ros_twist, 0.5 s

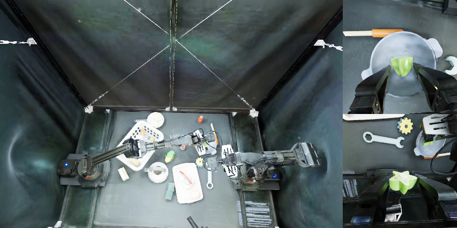R 19 -287 221, 17 3 -98, 97 15 18, 45. L 169 -224 45, 17 -58 -80, -97 -24 -3, 43. Camera -228 1 1248, 45 0 -89, 2 -100 1

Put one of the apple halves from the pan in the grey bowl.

right_twist: {linear: {x: -0.003, y: -0.001, z: 0.006}, angular: {x: 0.05, y: 0.02, z: -0.01}}
right_gripper: {position: 0.042}
left_twist: {linear: {x: 0.001, y: 0.040, z: 0.108}, angular: {x: 0.02, y: 0.02, z: 0.04}}
left_gripper: {position: 0.042}
